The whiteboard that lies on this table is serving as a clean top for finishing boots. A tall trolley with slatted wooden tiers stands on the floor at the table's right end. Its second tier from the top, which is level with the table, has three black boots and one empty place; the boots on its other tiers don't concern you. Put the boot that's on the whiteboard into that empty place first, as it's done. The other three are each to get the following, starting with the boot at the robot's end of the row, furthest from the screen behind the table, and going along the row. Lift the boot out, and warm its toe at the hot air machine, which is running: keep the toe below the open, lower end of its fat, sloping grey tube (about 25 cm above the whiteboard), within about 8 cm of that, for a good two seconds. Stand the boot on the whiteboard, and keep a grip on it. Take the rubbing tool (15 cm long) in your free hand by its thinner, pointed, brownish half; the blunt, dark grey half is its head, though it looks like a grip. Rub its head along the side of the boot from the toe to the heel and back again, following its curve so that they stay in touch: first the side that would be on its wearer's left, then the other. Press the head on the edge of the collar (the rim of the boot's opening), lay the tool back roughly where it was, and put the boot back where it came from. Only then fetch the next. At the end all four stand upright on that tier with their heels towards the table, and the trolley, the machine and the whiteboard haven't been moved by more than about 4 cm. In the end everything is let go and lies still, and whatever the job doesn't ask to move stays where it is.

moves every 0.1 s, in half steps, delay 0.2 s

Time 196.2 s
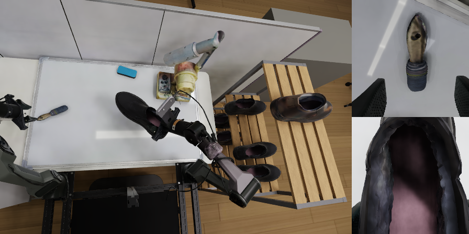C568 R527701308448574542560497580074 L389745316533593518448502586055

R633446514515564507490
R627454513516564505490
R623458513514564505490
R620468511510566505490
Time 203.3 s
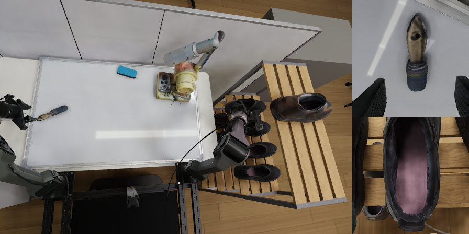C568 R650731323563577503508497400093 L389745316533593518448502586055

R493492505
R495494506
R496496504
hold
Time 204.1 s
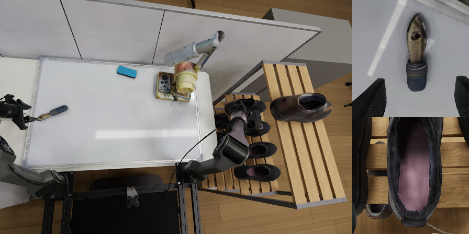C568 R650730324563577505509498400093 L389745316533593518448502586055

hold
hold
hold
hold
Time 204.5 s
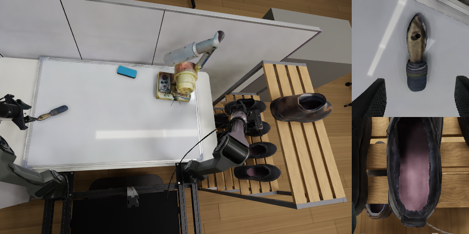C568 R650730324563577505509498400093 L389745316533593518448502586055

hold
hold
hold
hold
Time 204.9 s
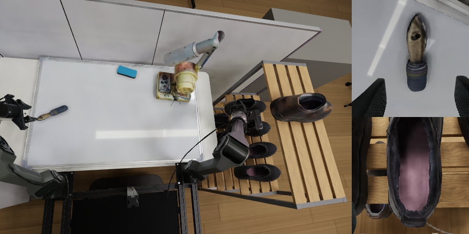C568 R650730324563577505509498400093 L389745316533593518448502586055

hold
hold
hold
hold
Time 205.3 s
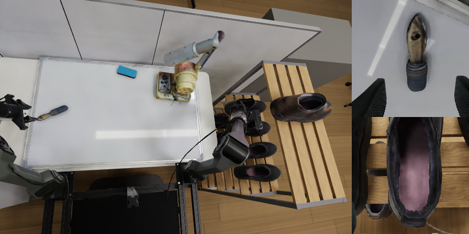C568 R650730324563577505509498400093 L389745316533593518448502586055

done
